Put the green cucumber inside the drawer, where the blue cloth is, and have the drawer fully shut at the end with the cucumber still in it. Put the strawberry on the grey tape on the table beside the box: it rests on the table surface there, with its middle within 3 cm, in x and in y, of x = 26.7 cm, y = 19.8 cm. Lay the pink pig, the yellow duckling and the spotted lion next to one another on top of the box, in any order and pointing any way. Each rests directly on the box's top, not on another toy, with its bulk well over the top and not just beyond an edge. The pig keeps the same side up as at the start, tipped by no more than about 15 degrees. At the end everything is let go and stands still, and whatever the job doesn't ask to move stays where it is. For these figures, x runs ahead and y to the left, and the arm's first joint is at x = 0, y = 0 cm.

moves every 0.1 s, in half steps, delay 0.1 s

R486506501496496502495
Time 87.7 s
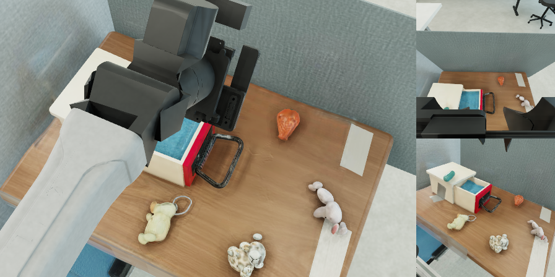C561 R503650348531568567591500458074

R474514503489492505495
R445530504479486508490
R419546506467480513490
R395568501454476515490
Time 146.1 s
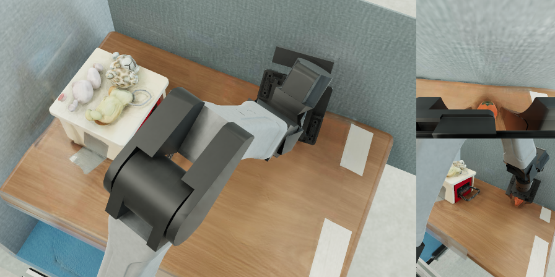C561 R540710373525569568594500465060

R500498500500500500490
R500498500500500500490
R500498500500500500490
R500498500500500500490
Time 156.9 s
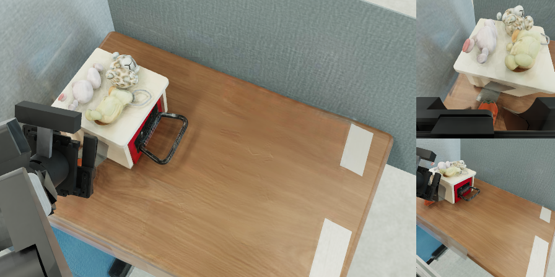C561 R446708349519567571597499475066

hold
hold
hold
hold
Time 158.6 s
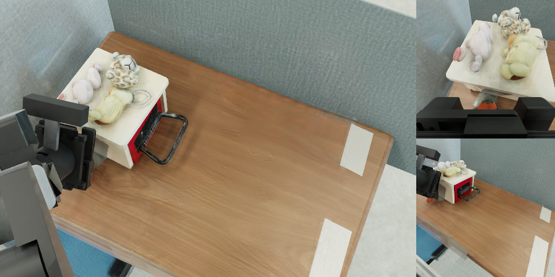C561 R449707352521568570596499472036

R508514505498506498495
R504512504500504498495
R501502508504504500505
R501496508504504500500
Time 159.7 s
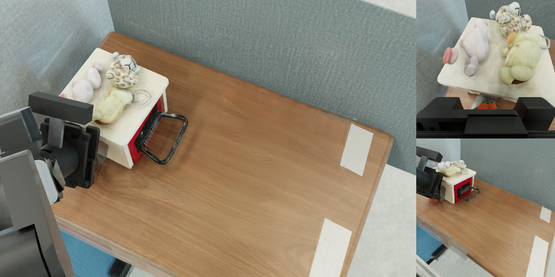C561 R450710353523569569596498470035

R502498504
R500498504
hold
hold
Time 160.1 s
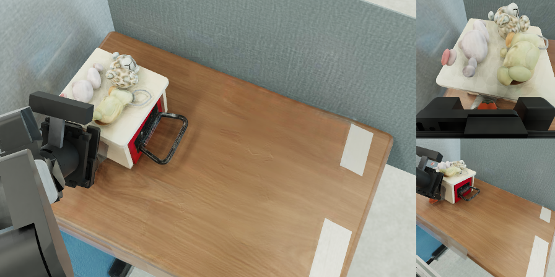C561 R450709353523568569595498469035

hold
hold
hold
R500500498500500500529
R500500498500500500529
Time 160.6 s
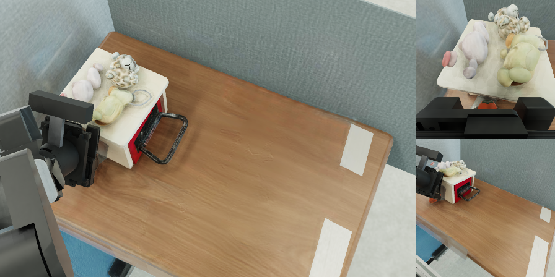C561 R450709354524568569595498469039

R500500498500500500520
hold
hold
hold
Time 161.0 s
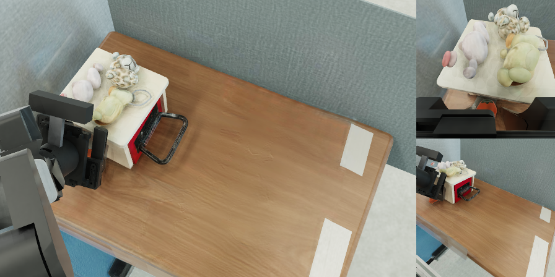C561 R450709354524568569595498469064

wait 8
R500482500
R500464500
R497430490
R491402485
R489402473
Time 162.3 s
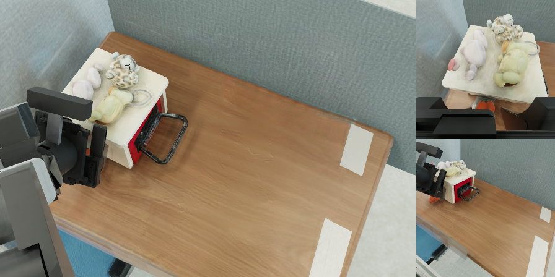C561 R450703353524568570595499469064

R488420457
R493456447490500497500
R499480448486502495500
R504490460488502495500
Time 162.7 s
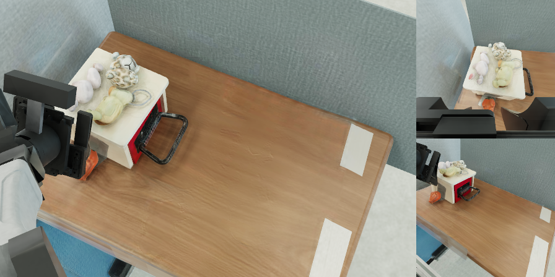C561 R448689350522565573595502469064

R501490474490502495500
R499488486
R498488496
R498490498
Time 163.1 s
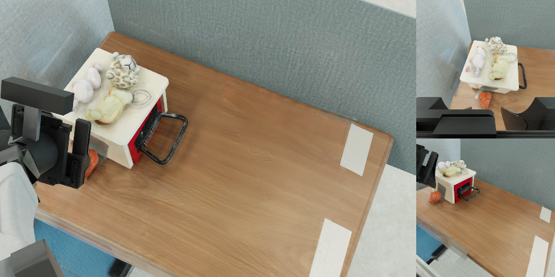C561 R448689346525568569595498468064

R496490500
R496488502
R496490502
R496492502
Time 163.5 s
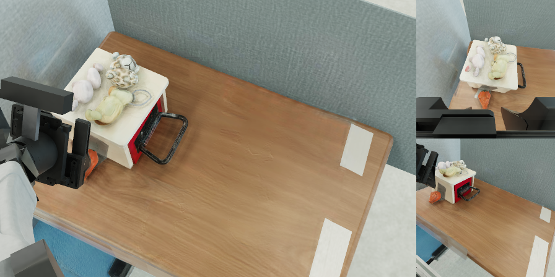C561 R448689346525568569595498468064

hold
hold
hold
hold
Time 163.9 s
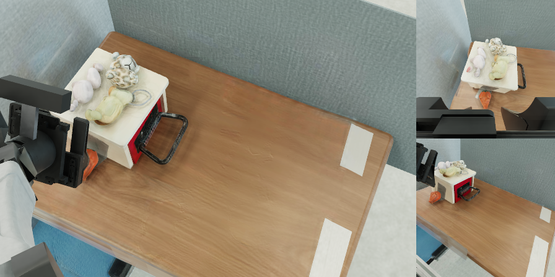C561 R448688346525568569595498468064

hold
hold
hold
hold
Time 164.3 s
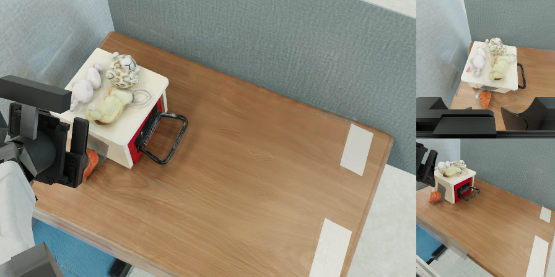C561 R448688346525568569595498468064

hold
hold
hold
hold
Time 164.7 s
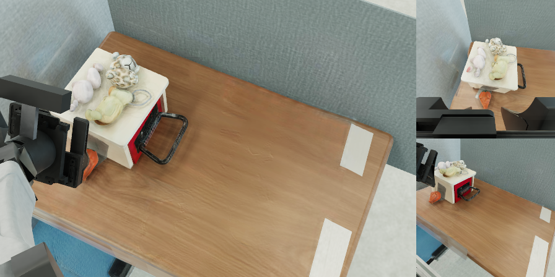C561 R448688346525568569595498468064

hold
hold
hold
hold
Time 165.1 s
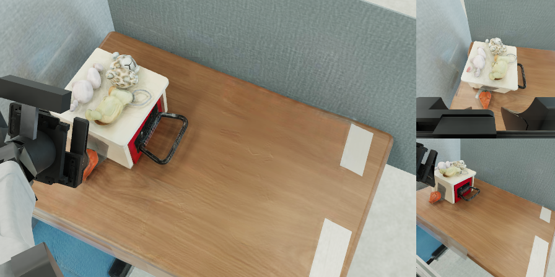C561 R448688346525568569595498468064

done
